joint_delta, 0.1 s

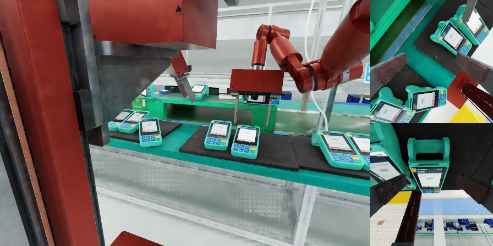R joints 154 -91 -111 -59 33 138 30, 350 -215 94, -34 1 -94, -1 -100 0, 93. L joints -128 -105 161 -111 -22 111 -36, 353 11 162, 26 -34 -90, -79 -61 0, 93. Camera -317 -246 284, 88 36 -30, 38 -93 0

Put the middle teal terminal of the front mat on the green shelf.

R495500497501499494494501 L501499499500501501501501
